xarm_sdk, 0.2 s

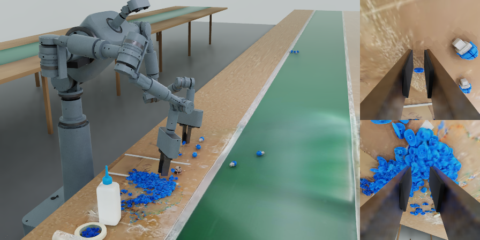R 403 -251 69, -14 -13 -98, 69 -72 0, 26. L 359 178 32, -4 -16 -99, 97 -23 0, 16. Camera 987 -1685 865, -31 89 -34, 94 33 0
right.set_servo_cartesian([403.1, -251.4, 68.7, 179.9, 10.9, 43.9])
right.set_gripper_position(248)
left.set_servo_cartesian([359.3, 178.1, 32.3, -179.9, 9.7, 76.6])
left.set_gripper_position(150)

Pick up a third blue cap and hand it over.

right.set_servo_cartesian([403.9, -250.8, 61.6, 179.8, 10.7, 44.2])
right.set_gripper_position(236)
left.set_servo_cartesian([359.5, 178.1, 29.4, -180.1, 9.9, 76.3])
left.set_gripper_position(118)
